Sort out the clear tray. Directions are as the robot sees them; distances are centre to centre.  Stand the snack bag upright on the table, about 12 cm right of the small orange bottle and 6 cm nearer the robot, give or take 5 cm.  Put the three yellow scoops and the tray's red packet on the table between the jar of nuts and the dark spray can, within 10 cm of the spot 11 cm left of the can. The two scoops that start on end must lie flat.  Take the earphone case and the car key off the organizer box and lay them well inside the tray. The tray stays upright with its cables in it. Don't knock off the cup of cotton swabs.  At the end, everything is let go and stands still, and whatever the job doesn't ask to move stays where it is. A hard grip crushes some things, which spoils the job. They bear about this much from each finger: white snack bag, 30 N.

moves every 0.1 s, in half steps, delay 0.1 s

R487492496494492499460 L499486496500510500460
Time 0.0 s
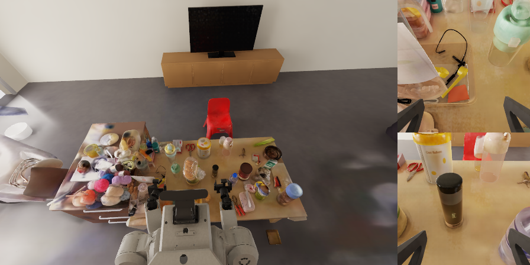C550 R539807381495537593600499506089e543796223 L416808372498560580600503500089e449799227

R475484497487484498460 L498470492500520500460
R462468495481476498461 L493452487498530500460
R456460496479472496482 L487442486498536502473e361506496
R451452497480470494500 L491440485498540502490e349500500
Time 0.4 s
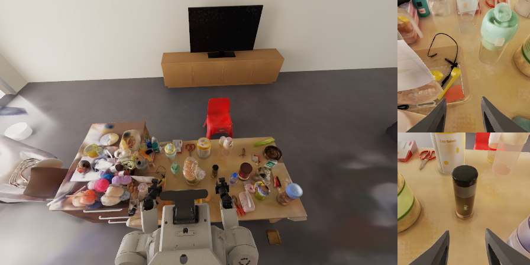C550 R532804379482550585598500520035e550797227 L417802370514561578598500482030e435799226

R451454497480470492500 L493436483497544505500e347494507
R448456496480468492500 L492438479495546507500e339486513
R449454498482468491500 L489442476494546511500e334476518
R441456489477464486500e835382706 L490450471489546514500e330464518
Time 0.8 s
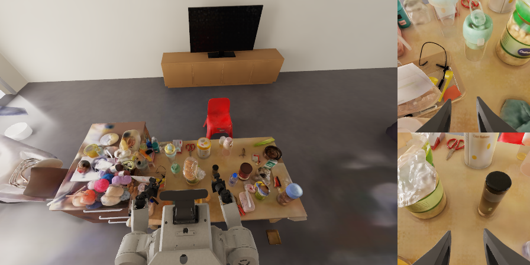C550 R523797378470558576593502536035e565798238 L416794367531563571591501459028e412798227

R425454480470454481500e844348755 L488456468487548519500e327454521
R411446472465448478500e832322795 L487460464486548521500e324442526
R406442467462444473500e815298826 L485462462485550525500e324432528
R405444459461442467500e788280844 L486468458481550528500e325422534
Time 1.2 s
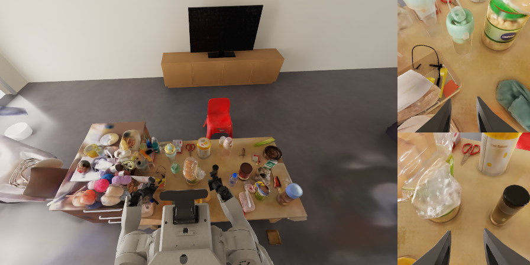C550 R514792379462558572589504545035e582795249 L415790363539569561582504443028e393793229

R405446453460440461500e757264854 L483470456481550530500e328412537
R411450450461440457500e726252860 L481472455480552532500e333404540
R410454446460438453500e696240863 L481476453479552537500e340396545
R408456444462438450500e666232867 L481480453479552539500e347390550
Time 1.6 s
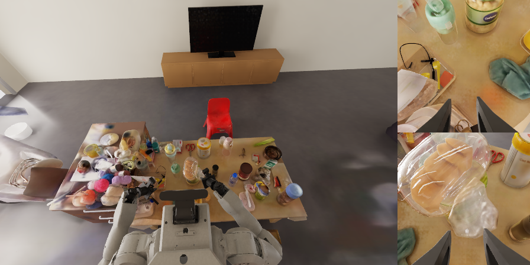C550 R500785379451559564582506557035e595789269 L414787358543578546567507426028e373784233

R408458444461436446500e641220872 L481482453479552539500e355384552
R404460445463436444500e613212875 L482484448477552539500e362378555
R398464448464434442500e587200880 L480486449477552541500e369372558
R393468451466434439500e562188885 L478486449477550541500e374364563
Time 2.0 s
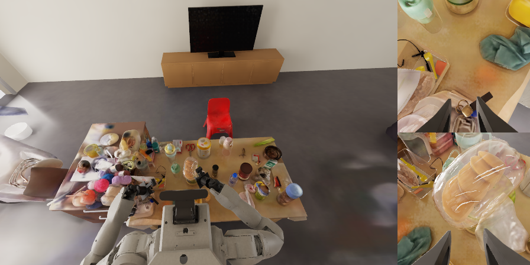C550 R489780377444561556574507567035e600783285 L412785352539587530549508413028e356772239

R386470457468434437500e538180888 L478488449477550541500e380356566
R381476462469434435500e511176887 L478488449477552541500e387346571
R374480467473434434500e485170886 L478488447478552543500e395338577
R365486475475434432500e460168883 L476486448478552543500e402328582
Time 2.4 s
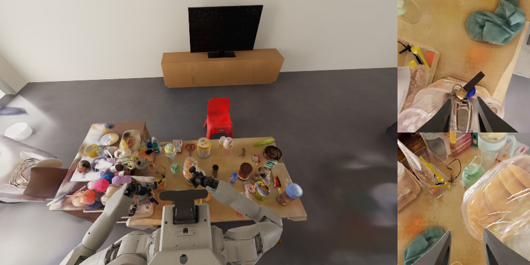C550 R478776374438563547565508576035e601778300 L411784347529594515529506405028e342757246

R356490481477434431500e434164879 L476486448478552543500e411322588
R347496489479434431500e411164874 L476486452479548539500e424332584
R338500496482434430500e385162866 L475486456481544536500e440346579
R357502499485440432500e391160843 L476486468485532529500e454372560
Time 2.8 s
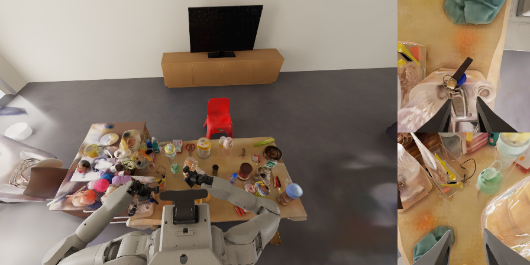C550 R469774372435566538557508582035e600771314 L410784341517598503509501400028e333740255

R351506506487442431500e369162833 L478484482492520520500e467402541
R342512514491442431500e348162822 L482484493498510513500e480430524
R363514518493448434500e358162798 L490486502503504506500
R354518526495450434500e337164786 L500496502
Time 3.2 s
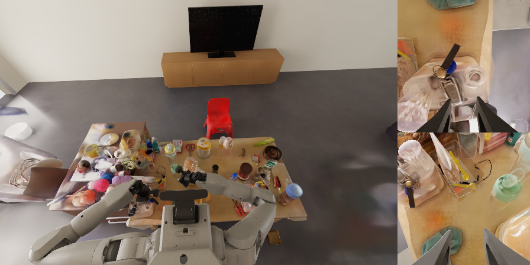C550 R458773370434570529548509587035e595764328 L406782338506600497498497400028e327724262

R348522533500450435500e318168773 L505504493
R367522538500456437500e330172749 L503502495
R360524543502458438500e312182732 L504500497e497484505
R353528551505458440500e297192716 Le495480507
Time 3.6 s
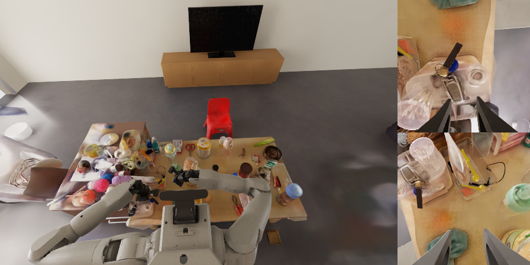C550 R447774368436575519538508592035e587753344 L407783338507600497498497400028e327723262

R372526553508464446500e313206691
R365526559510466447500e301222673 L497494507
R357528562513468451500e289242653
R378524564514474455500e311262628
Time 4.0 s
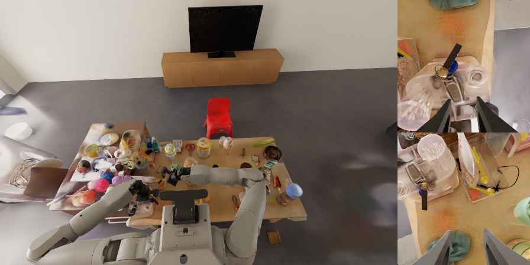C550 R438775368440579513530507595035e578741355 L407782338507600497498497400028e327722263

R372522565514474459500e305288609
R366520565516476464500e301314589
R362518565516478468500e302344571
R359514560515480475500e306374552 Le497486505
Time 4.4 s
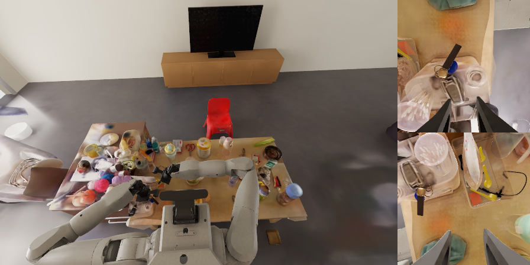C550 R426779371449585509522503598035e562726366 L407782338507600497497497400028e327721263

R359512552515482481500e319406533 Le497486505
R366512544513484485500e332432518 L498496502
R398508532512488489500e374450510 L499496504
R411506523509492492500e394468502
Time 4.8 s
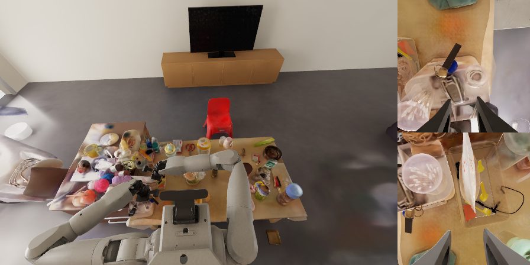C550 R410782377455589509514497599035e541715371 L407782338506600497497497400028e326720263

R430502516507494495500e420484497
R447498512506496499500
R471502508
R480502514
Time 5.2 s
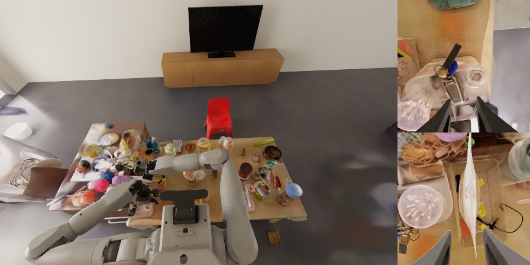C550 R397783378457590510509494599035e526712371 L407782338507600496497497400028e326720263

R482502514
R484502511502500498500
R482500503
R482500503
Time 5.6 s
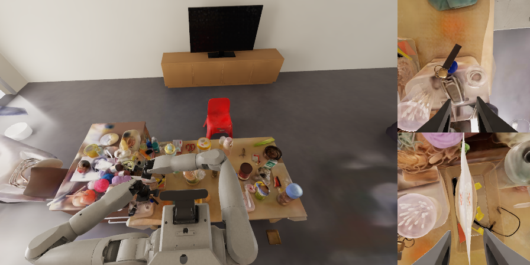C550 R394784380458590510509493599035e522712370 L407782338507600496498497400028e326720263

R485500509504500499500
R486500511
R489500508
R495498507
